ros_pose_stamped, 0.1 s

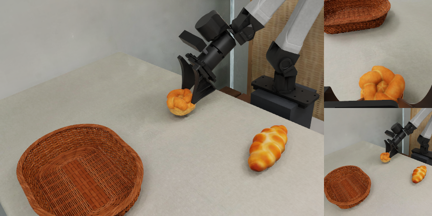R 268 -137 53, 82 -19 -54, -23 -97 0, 55. Camera 792 459 548, -48 -68 -55, -77 63 -11
pose: {position: {x: 0.2679, y: -0.1374, z: 0.0535}, orientation: {x: 0.872, y: -0.102, z: 0.475, w: 0.053}}
gripper: {position: 0.0547}

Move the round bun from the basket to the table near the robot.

pose: {position: {x: 0.2639, y: -0.1391, z: 0.0431}, orientation: {x: 0.871, y: -0.112, z: 0.476, w: 0.059}}
gripper: {position: 0.0523}
